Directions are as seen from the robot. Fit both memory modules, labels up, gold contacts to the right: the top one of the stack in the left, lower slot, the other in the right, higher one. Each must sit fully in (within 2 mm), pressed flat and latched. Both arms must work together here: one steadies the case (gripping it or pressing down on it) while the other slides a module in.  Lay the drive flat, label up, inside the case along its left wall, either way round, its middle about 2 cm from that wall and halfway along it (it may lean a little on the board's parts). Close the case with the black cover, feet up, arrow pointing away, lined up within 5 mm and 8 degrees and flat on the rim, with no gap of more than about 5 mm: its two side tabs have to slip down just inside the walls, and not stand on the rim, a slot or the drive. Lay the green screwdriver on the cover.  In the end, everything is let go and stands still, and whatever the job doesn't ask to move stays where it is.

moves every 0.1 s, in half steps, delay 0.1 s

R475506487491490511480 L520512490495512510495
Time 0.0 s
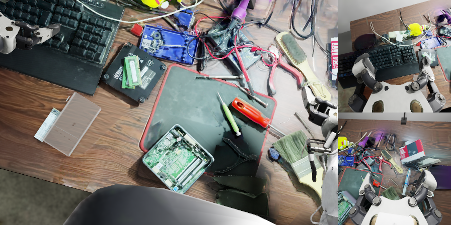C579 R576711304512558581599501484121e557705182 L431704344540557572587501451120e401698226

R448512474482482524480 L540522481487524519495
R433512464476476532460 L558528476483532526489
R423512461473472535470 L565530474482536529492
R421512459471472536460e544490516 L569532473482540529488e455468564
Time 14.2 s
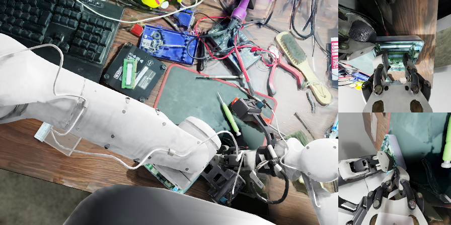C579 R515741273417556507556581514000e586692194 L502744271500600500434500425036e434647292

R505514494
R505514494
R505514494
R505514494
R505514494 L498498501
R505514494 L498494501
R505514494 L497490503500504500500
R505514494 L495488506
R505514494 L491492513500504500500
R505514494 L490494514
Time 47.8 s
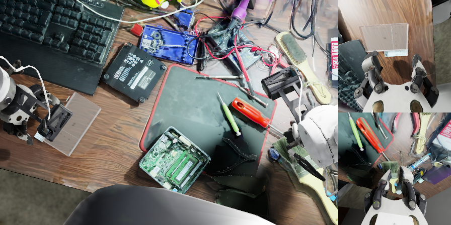C579 R563729289506598521589486542021e605665212 L428743293531593481445501416085e365634262

hold
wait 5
L500512500
L500522500
L499524498498502501500
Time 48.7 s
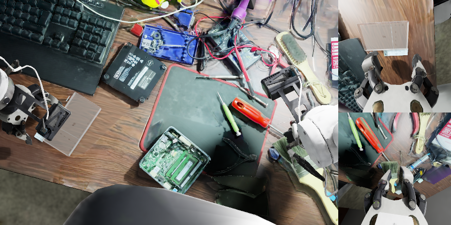C579 R563729289506598521589485543021e605665213 L428745293531593481446501416085e366634262

L499520498
L500516500
L499510498
L499510498
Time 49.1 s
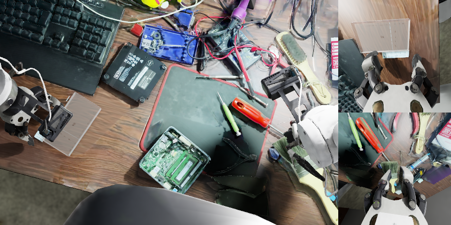C579 R563729289506598521589485543021e605665213 L428748293531593480445500417085e367635264

L500512500e510494514
L500516500e512494517
L499508502
hold
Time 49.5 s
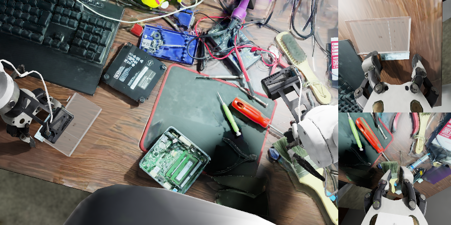C579 R563729289506598521589485543021e605665213 L428751293531593480445500417085e369635266

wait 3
L501498504
L501500504
L501500502500500500475
L500500500500500500475
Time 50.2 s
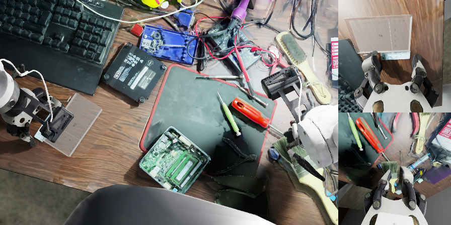C579 R563729289506598521589485543021e605665213 L428751293531593480445500417081e369635267

L499500498500500500483
L499502498500500500488
L499502498500500500488
L498502499500500500488
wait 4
L499492498
L499482498
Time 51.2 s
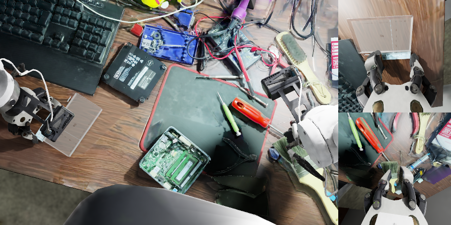C579 R563729289506598521589485543021e605665213 L428751293531593480445500417073e369635266

L501462502
L502446508
L505462511
L505484511
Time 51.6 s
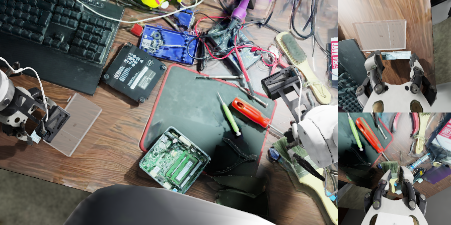C579 R563729289506598521589485543021e605665213 L427744292530593479445499417073e366633263

L504496505
L503496503
L501496504
L502496506
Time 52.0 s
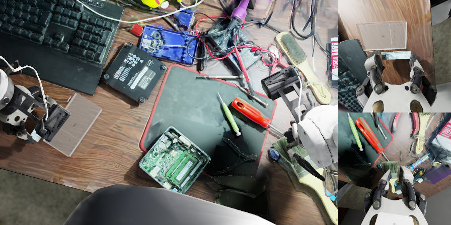C579 R563729289506598521589485543021e605665213 L427743293531593480445500417073e366633263

L501498504
L501498502
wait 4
L535494491501502504490
L570486483504504505490
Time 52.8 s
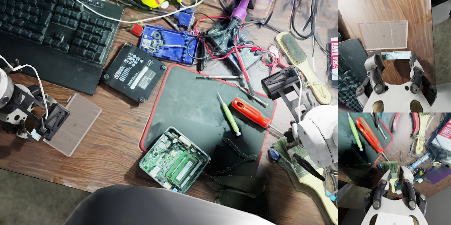C579 R563729289506598521589485543021e605665213 L428743293530593480445500416073e367632264

L605478472506510505490
L612478470506510506490
L620478468506510506490
L618482468507510508490
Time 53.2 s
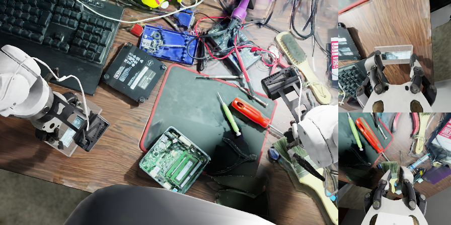C579 R563729289506598521589485543021e605665213 L448739288525595483442500418073e374633272

L616488469507510508490
L616494469506510506490
L616500469506510506490
L616504469507510508490
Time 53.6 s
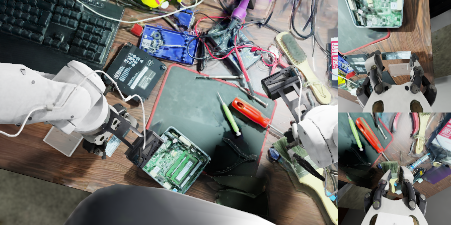C579 R563729289506598521589485543021e605665213 L471737283518597486438500421073e391635285

L598506472504508507490e600536532
L581506478504506505490e579538518
L552506484
L534504490501502502490
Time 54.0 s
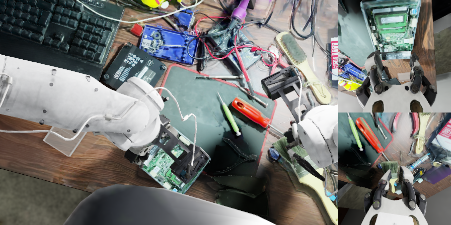C579 R563729289506598521589485543021e605665213 L489738278513598489434500424073e409640292

L513504496
L505502496
hold
hold
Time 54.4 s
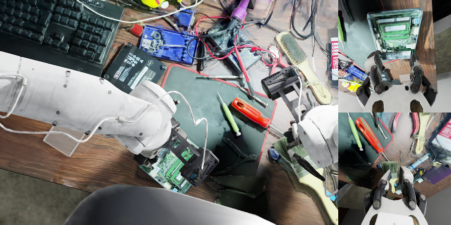C579 R563729289506598521589485543021e605665213 L492738277512599489434500425073e413641293

L498508501
L497514503
L497514503
L498514499
L499514498
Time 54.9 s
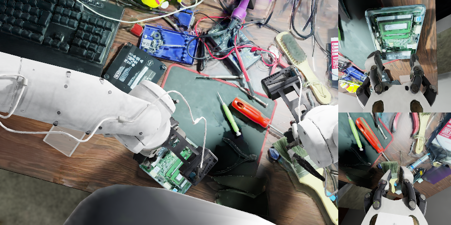C579 R563729289506598521589485543021e605665213 L491740278512599489434500425073e413642293

L499514498
L499512498
L499508498
L499506498
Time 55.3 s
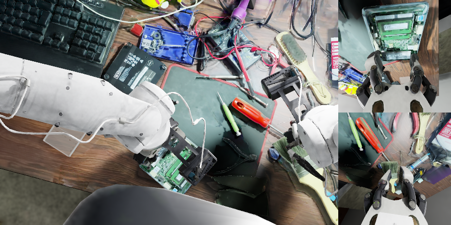C579 R563729289506598521589485543021e605665213 L491742278512599489434500425073e414643293

L499504498500500500514
L499502498500500500509
L501502498500500500506
hold
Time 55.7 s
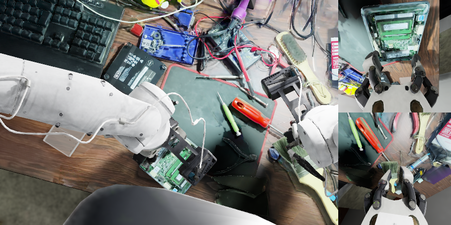C579 R563729289506598521589485543021e605665213 L491743278512599489434500425082e414644292

hold
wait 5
L500490500
L500482500
L483468526500500500489
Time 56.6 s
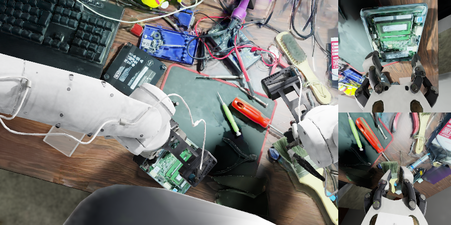C579 R563729289506598521589485543021e605665213 L491742277512599489434500425082e413643292

L464460555500500500489
L448474583501500498480
L441494593501500498486
L432504598502498499480
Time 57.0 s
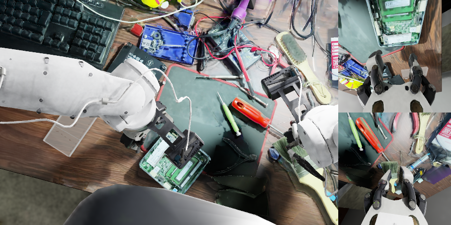C579 R563729289506598521589485543021e605665213 L484737288513599488433500426063e406639291

L431504596500498500486
L431504596500498500479
L433504598500498500486
L443504580500500500484
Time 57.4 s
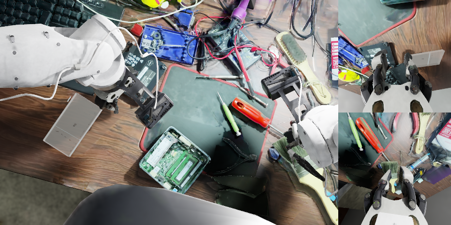C579 R563729289506598521589485543021e605665213 L470738307513599488432500427039e398637289

L453504566500498500491
L471502542500498500492e506478505
L480502529e511472507
L488498516
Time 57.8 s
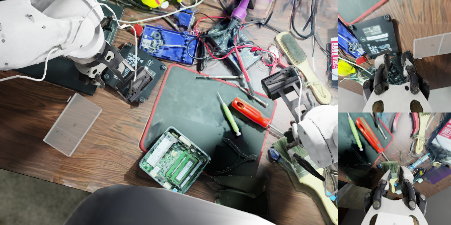C579 R563729289506598521589485543021e605665213 L462739318513598488432500426026e397637288

L494496508
hold
hold
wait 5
L500512500
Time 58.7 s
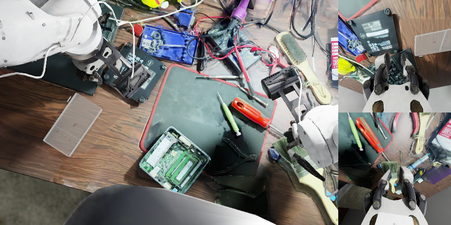C579 R563729289506598521589485543021e605665213 L461739319512599489432500427025e398635289

L500520500
L499524498
L499522498e522486510
L500520500e526478511
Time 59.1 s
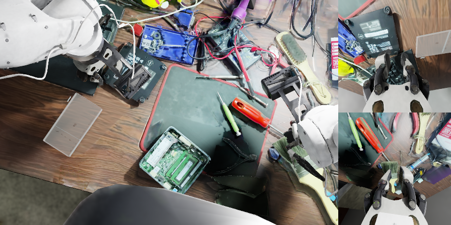C579 R563729289506598521589485543021e605665213 L461742319513598488432500426025e399636289

L495510504
L497508503
L500512500
L502514499e523486508
